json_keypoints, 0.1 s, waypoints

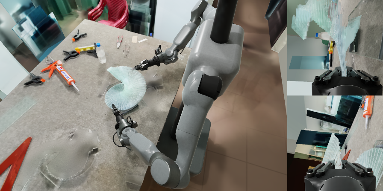R 430 -33 212, 66 75 -3, 15 -16 -98, 17. L 461 220 115, 72 -65 -26, -28 7 -96, 13. Camera 67 662 1097, 20 -50 -84, -93 -38 0
{"right": {"points": [350.8, -123.4, 215.7, 427.1, -30.0, 230.3, 432.5, -36.1, 194.4]}, "left": {"points": [374.6, 298.0, 145.8, 456.0, 221.4, 99.2, 465.3, 219.2, 130.6]}}

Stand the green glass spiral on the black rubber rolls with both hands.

{"right": {"points": [354.2, -114.7, 227.3, 431.4, -22.9, 238.0, 435.0, -25.8, 218.5]}, "left": {"points": [386.1, 303.5, 160.9, 472.6, 227.8, 125.1, 477.5, 226.8, 144.5]}}
